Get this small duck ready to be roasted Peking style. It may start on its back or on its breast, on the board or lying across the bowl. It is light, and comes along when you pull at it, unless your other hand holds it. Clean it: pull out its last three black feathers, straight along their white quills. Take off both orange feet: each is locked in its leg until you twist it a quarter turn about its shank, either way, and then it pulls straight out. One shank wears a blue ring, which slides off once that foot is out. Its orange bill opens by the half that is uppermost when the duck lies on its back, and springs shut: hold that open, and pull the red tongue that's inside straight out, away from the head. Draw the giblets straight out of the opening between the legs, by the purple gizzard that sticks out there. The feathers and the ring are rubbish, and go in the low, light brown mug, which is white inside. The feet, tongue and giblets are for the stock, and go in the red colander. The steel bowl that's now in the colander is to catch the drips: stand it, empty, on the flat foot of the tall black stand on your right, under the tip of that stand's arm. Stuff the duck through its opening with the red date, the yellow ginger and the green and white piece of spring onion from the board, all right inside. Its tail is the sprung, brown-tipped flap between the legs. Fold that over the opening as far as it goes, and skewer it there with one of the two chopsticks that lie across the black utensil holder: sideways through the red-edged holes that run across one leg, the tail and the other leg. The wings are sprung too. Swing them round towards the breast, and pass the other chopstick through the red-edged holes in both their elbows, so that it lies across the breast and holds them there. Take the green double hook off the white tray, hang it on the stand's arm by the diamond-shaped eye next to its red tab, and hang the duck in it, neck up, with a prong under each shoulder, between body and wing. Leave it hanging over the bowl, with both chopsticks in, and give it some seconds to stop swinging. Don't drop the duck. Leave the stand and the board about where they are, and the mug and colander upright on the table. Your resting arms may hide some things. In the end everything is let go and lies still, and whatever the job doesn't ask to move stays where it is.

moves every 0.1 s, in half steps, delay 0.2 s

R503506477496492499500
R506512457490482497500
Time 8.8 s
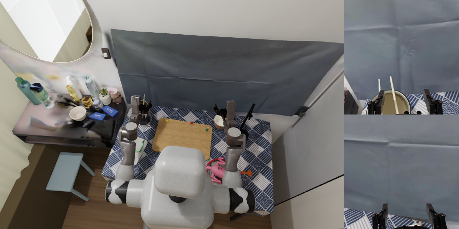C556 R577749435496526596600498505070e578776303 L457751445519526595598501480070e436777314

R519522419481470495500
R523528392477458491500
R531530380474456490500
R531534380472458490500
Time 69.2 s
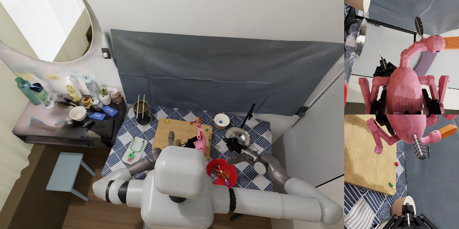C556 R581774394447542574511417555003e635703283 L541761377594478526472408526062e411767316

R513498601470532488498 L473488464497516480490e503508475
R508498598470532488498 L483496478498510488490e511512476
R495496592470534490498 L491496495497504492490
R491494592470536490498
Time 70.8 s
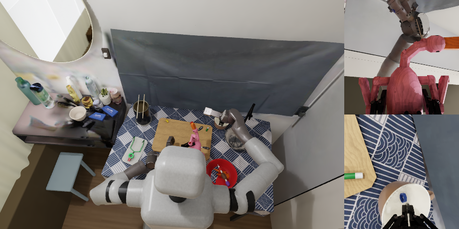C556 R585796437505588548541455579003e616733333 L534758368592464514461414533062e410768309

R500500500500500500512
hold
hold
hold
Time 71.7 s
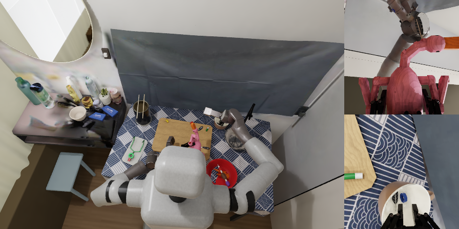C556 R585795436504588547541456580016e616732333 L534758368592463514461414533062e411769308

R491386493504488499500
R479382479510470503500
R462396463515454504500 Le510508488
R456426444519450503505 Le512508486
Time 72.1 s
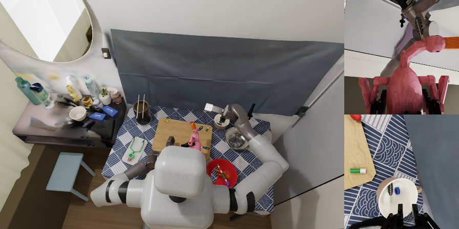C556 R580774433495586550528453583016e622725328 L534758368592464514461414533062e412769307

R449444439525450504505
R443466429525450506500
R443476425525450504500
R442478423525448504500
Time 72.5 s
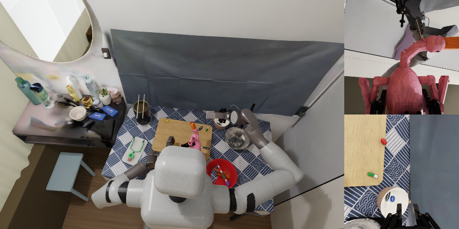C556 R570763423474577558503440580021e629721316 L534758368592463514461414533062e413770306

R442478423525448504500
R445478427525450504500
R443478425525450506500 Le510506488
R450480434523456505500 Le512508486
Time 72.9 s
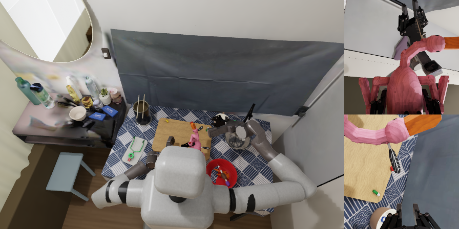C556 R557757408448564557477425563021e634717302 L534758368592463514461414533062e413770306

R457486442521462503500
R470492460512474502500
R482498474506484501500
R492500489502492502500
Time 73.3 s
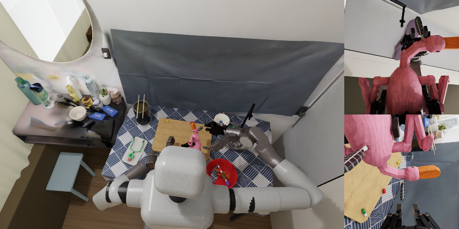C556 R547753396432554549465416542021e635714296 L534758368592463514461414533062e414771305

R499502494
R502504500
hold
hold
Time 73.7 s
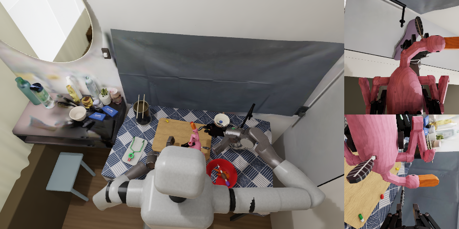C556 R546752395430553548464416540021e635714295 L534758368592463514461414533062e414771305

hold
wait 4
R491508505
R481516511
R474522516
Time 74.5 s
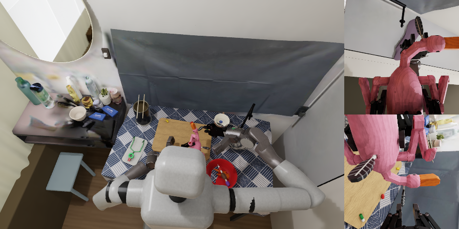C556 R546753396430553548464416540021e635715297 L534758368592463514461414533062e414771305

R470526518
R474522516498500500500
R479518511
R489508508
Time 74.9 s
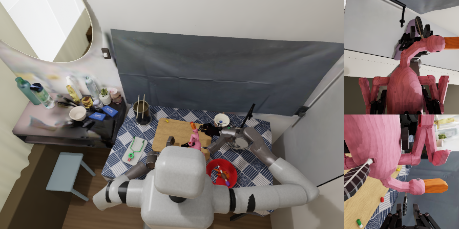C556 R541758399430553547464416541021e634718301 L534758368592463514461414533062e414771305

R496504503
R500500502500500500479
R502500500500500500479
R500500500500500500489
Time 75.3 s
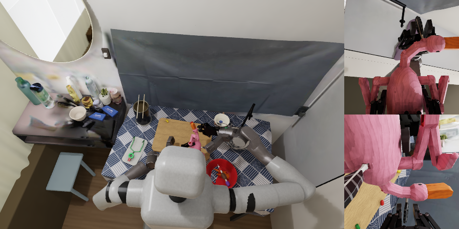C556 R539759400430553547464416541011e633720304 L534758368592463514461414533062e414771305

hold
hold
hold
hold
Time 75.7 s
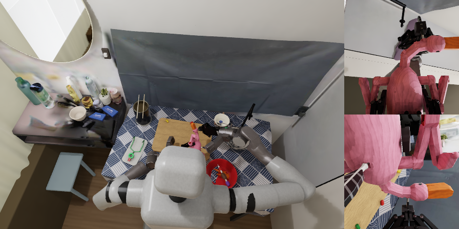C556 R539759400430553547464416541003e633720304 L534758368592463514461414533062e414771305

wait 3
R514502516
R527504531
R534504540
R529500534
R515496520
R505494509
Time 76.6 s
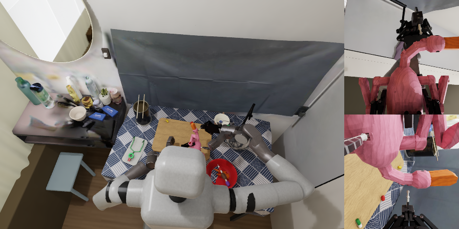C556 R544761405429553547464416542003e633721305 L534759368592464514461414533062e414771304

R500494502
R500494502
R500496502
hold
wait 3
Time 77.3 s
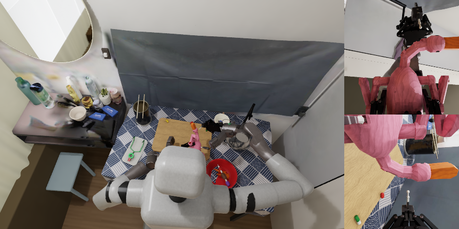C556 R545760406430553547464416541003e633721306 L534758368592464514461414533062e414771304

hold
R521486495498504488498
R543474490499508476498
R567476504495512464498
R581492519489516455498
R578520553486522456498
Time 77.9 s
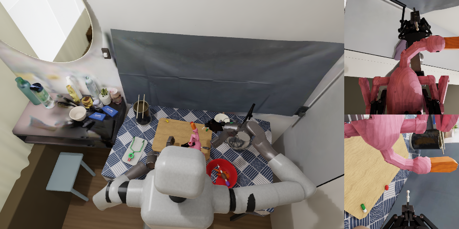C556 R554758405442566548453425546003e633719307 L534758368592463514461414533062e414771304

R570546577482524456498
R562566580478522459498
R560568582476522459498
R564570582476524459498
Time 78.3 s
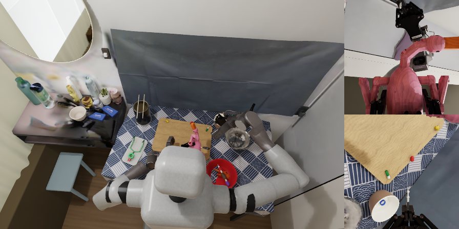C556 R570767418475586544441450564003e627721320 L534758368592463514461414533062e414771304

R562568580476524459498
R557574571478520463498e421480596
R550578564481518466498e417476585
R538586539489512477498
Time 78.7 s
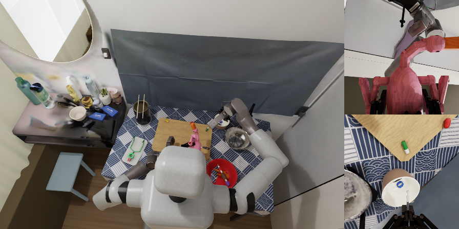C556 R583782433508595530443479579003e614722339 L534758368592463514461414533062e414771304

R515594518496506488498
R508582499495502495498
R501562492
R502528498e497494505
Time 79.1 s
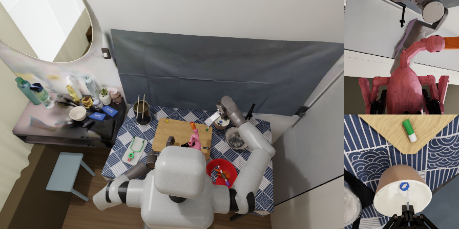C556 R588798439520595525446490583003e604722348 L534758368592463514461414533062e414771304

R501514496e502490502
R506500501502500498515
R502500500502500500515
R502502498500500500512
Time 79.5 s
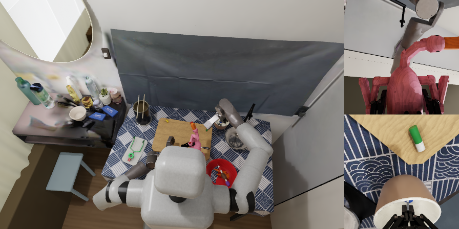C556 R588801439520595524446490583009e603723349 L534758368592463514461414533062e414771304

R502502498
hold
hold
hold
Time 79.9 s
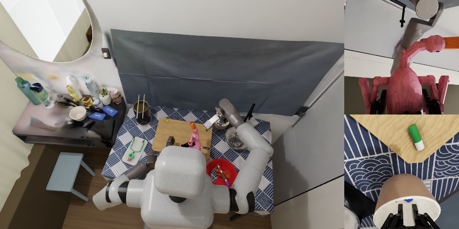C556 R588801439520595525446490583016e603723349 L534758368592463514461414533062e414771304

hold
hold
hold
hold
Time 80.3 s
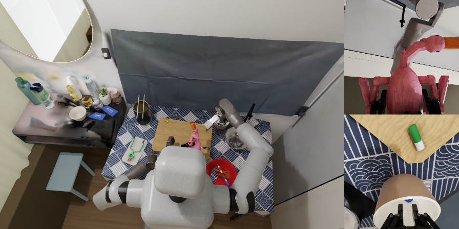C556 R588801439520595524446490583016e603722348 L534758368592463514461414533062e414771305

hold
R500476500 L501508520503494506490
R500450500 L499514538506486511490
R487414496497500507500 L497528577511474523490
R476396485492502515500 L496536602516466530490
R450414465484506531500e514428500 L496536614518462530490e532514510
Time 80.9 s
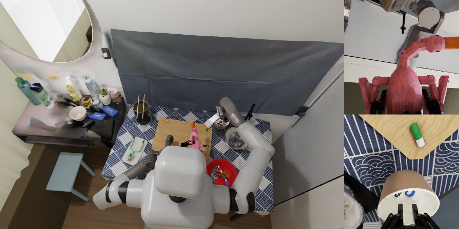C556 R588794437519596521446492584016e605718348 L534762376593471522466410526062e416772305

R431442445474508544500e510416501 L496538612516462530490e540516510
R436456436470510543500 L495534604514466528490
R439458438468512545500 L495530594514470526490
R435458439470514543500 L497520565510480517490
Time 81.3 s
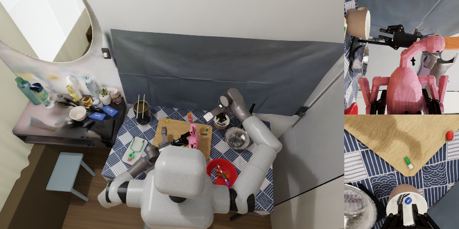C556 R573781425489599502453493588016e607706348 L534770398589488543483402507062e420774308

R437458444473518538500 L500514540505488509490
R431448459482532527506 L501510518501494506490
R431442472486544518506 L501504508
R441448482494534511500
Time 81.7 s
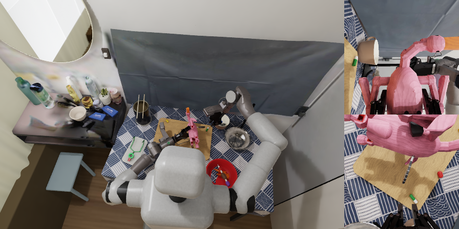C556 R559773414460591488470500595018e608697346 L533773407585493552491400501062e424774311

R460460492499524506500e510464482
R479478497500512502500e501470492
R500492498
hold
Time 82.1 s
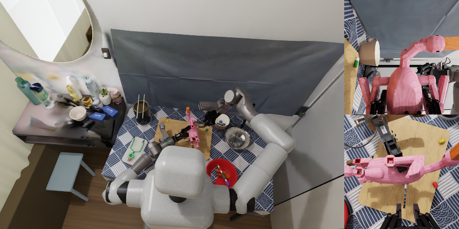C556 R550765411453588493489502599021e612693343 L533773408585493552492400501062e424774311

hold
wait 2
R494510499
R488522498
R483536494498500500500
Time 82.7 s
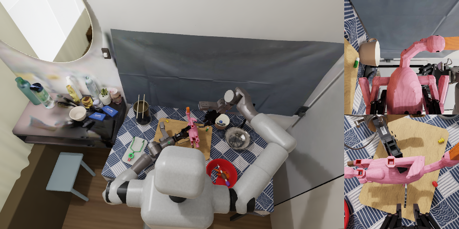C556 R549765411454588494489501599021e611692343 L533773408585494552492400501062e424774311

R483544492
R485538494
R487530494e489498510
R493516497e491492505
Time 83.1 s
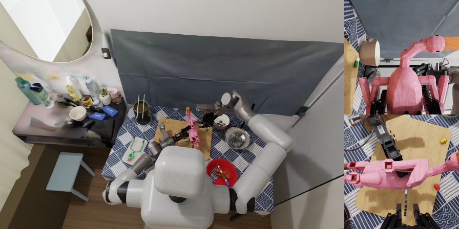C556 R546772411453588493489502599021e611694344 L533773408585494552492400501062e424774311

R500506498
R498498502500502500478
R498498500498502500478
R498498500500500500489
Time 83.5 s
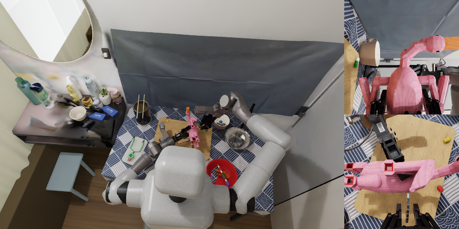C556 R546774410454588493490503599012e610693345 L533773408585494552492400501062e424774311

hold
hold
hold
hold
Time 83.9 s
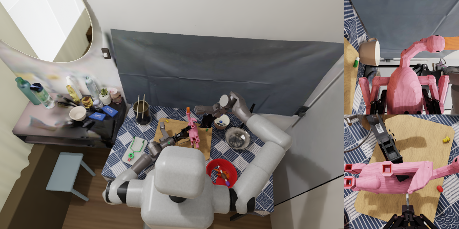C556 R545774410454588493490502599003e610693344 L534773408585493552492400501062e424774311

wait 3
R520498501
R539496504
R550498507
R550498511 L498504500
R527498506 L501502496
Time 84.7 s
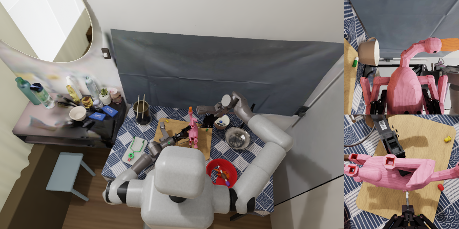C556 R551773410453588492489503599003e611693343 L533773408585493552492400501062e424774311

R513500506 L502500498
R505502503
R505502503
R505502503
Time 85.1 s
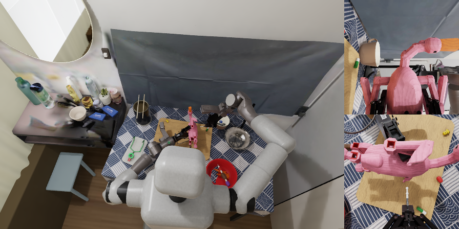C556 R554773411453588493489503599003e612693343 L533773408585494552492400501062e424774311

R505502503
R505502503
R505502503
R504502501
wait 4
R518506516503502492498
R539510531507502481498
R569512555515502465498
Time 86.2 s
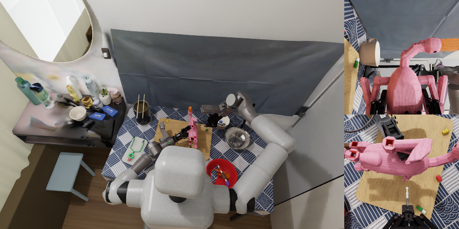C556 R555774412456589493490502599003e611693343 L533773408585494552492400501062e424774311

R589516572520502455498
R598518579521502452498
R598522579522498454498
R589538570521492463498
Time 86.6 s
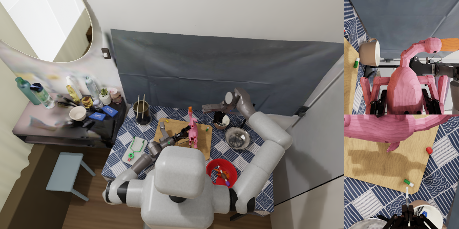C556 R572778425483598506490493599003e607691346 L533773408585494552492400501062e424774311

R578552562518488473498
R547580530508492485498
R519596507e494566515
R501580496e499560508
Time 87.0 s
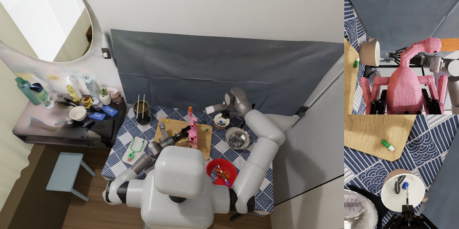C556 R588787437503598519482482597003e602694350 L533773408585494552492400501062e424774311

R495558497
R496524503
R496508501
R496500503500500502515
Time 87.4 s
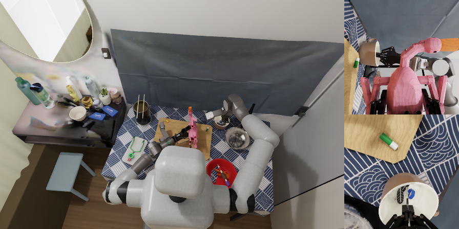C556 R588799436504598517481484597003e601702352 L533773408585494552492400501062e424774311

R496500503500500502515
R498500502500500500512
hold
hold
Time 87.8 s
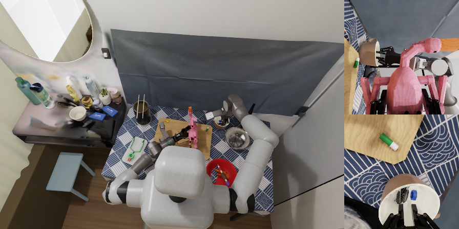C556 R588799437503598517481484597016e601703352 L533773408585494552492400501062e424774311

hold
hold
R498480500 L495502491489498495490
R498460500 L490506483479496493490
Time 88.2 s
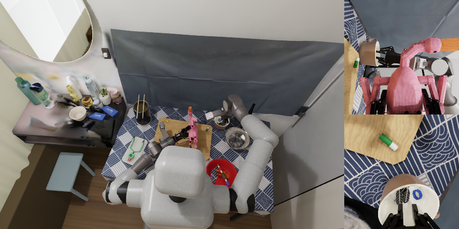C556 R588799437503598517481484597016e601702352 L533773408585494552492400501062e424775310

R493420509505500505500 L479512469460492488490
R488394514505500507500 L472514460443488484490
R456416529508494515516 L469514452439488483490
R423454541511488523516 L469512452439488483490
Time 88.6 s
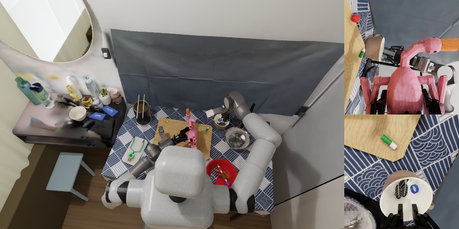C556 R587787437501598517482483597016e602698351 L530775402582502557483406529062e424775303

R402502518503474506510 L471512452439488483490e542508413
R392528495496464486500 L473510451441488482490e564508408
R378540481493458479500 L469508456439486481490
R382542479493460479500 L467512456437486481490
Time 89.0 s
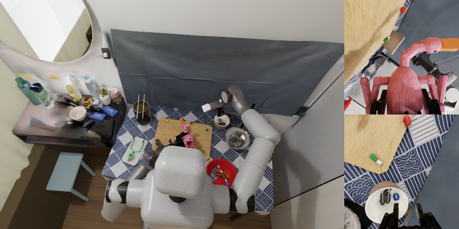C556 R570783441495598520467479592031e596697354 L525778392579519558470430564062e429776288

R382542481491460479500 L472510460445488484490e582496436
R384542482491460477500 L474508463451488485490e593494442
R397538485493464481500 L480504477464490487490
R409534485495468482500 L488502486478494491490
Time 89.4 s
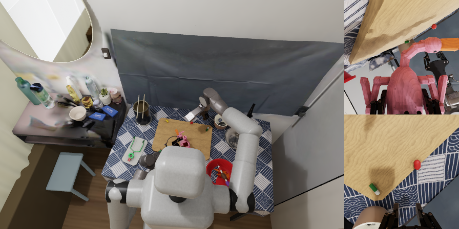C556 R546791438505599514440492580031e580699360 L519781383578533553458464584062e440776277

R442524492498480488500 L493502495490498497490
R461516494497488492500 Le529498492
R488506498499494496500 Le527498492
R496502499
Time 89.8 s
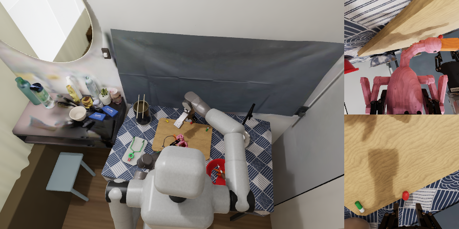C556 R533796436512598513428500569031e566703362 L518782381578536551456474586062e447775273

R502500500
R505498503
R503498504
R503498504
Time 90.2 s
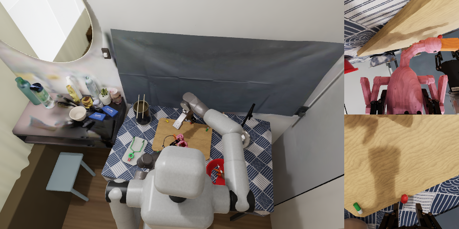C556 R532796435512598513427500568031e565703363 L518781381578536552455474585062e449775273

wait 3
R504522501500508500500
R508544501500516500500
R508554497498512500500
R504550499
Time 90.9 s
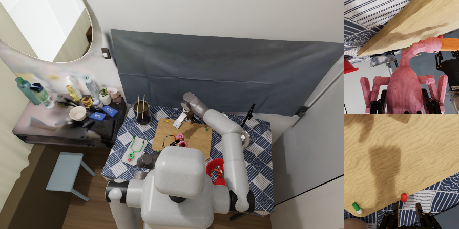C556 R533799436513598513430499572031e564706363 L518781381578536552455474585062e449775273

R502528500
R502512498
R500502500500500500469
R500502500500500500469
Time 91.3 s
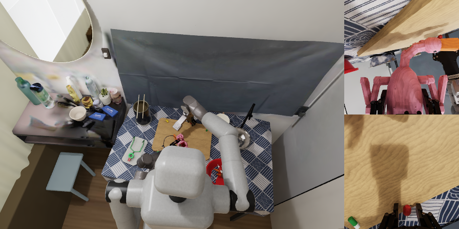C556 R534805436513598512432500573031e562710363 L518781381578536552455474585062e449775273

R500504498500500500481
R500506498500500500487
R500506498500500500487
R502506498498500500487
